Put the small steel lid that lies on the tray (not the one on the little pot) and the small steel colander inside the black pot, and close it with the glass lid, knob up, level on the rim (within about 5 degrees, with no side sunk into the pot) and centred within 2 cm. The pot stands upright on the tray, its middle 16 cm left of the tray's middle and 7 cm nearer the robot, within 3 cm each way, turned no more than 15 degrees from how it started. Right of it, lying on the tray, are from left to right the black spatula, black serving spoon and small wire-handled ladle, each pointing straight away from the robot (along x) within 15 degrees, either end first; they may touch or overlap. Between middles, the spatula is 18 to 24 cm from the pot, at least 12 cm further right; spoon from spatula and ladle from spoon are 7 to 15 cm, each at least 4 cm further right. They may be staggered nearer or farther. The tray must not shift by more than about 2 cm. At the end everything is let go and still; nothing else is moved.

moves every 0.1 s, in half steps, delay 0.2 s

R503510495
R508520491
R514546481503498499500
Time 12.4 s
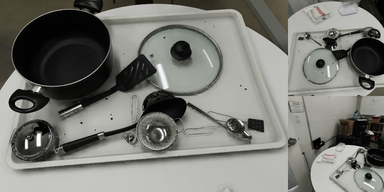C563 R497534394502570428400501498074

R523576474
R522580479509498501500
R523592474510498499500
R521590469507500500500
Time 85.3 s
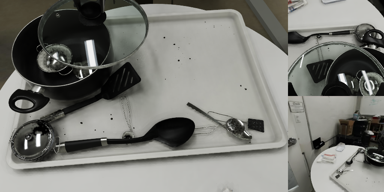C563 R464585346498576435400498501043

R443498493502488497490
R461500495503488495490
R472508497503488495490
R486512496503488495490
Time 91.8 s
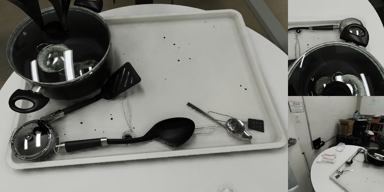C563 R447596344502578438400500496043

R501516505
R501516505
R501514505
R501514505
R501514505
R501514505
R501514505
R501514505
R501514505
R501512505
R501510505
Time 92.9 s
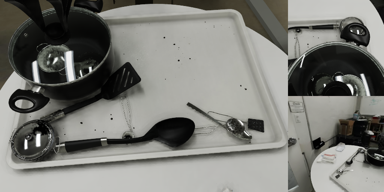C563 R447596344502578438400500496043

R501510505
R501510505
R501510505
R501510505
R501510505
R501510505
R501510505
R501510505
R501510505
R502508508
R503508511
R506504518
R506502525
R508502529
R508502533508502498490
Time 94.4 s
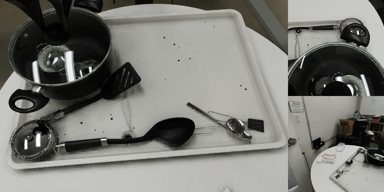C563 R447596344502577436400499495043

R509502536511502497490
R509502538513502498490
R510502541514502497490
R511502544515502498490
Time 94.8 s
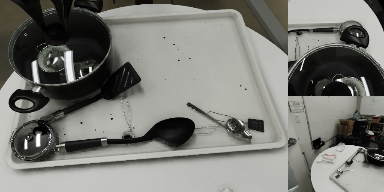C563 R447596344502574433400499496043

R512502545516500496490
R511502547518500497490
R515504549518500497490
R516504550518500497490
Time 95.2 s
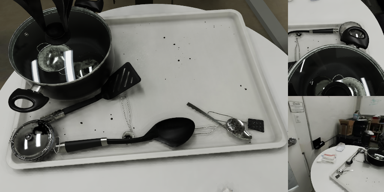C563 R447596344501574432400499496043

R515502552519500495490
R517504553521500496490
R517504553521498496490
R519502554521498496490
